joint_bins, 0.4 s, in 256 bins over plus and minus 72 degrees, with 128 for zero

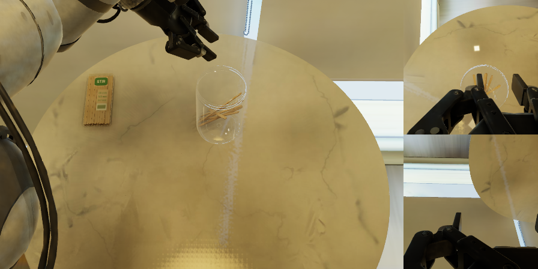R joints -5 -63 -7 -162 -2 126 -10, 342 -362 376, 45 1 -89, -1 100 1, 87. L joints -38 17 24 -104 -54 116 -74, 581 -15 281, -7 -66 -75, -99 11 -1, 40. Camera -3 -2 958, 51 0 -86, 0 -100 0

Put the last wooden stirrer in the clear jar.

128 128 128 128 128 128 128 255 128 128 128 128 128 128 128 118
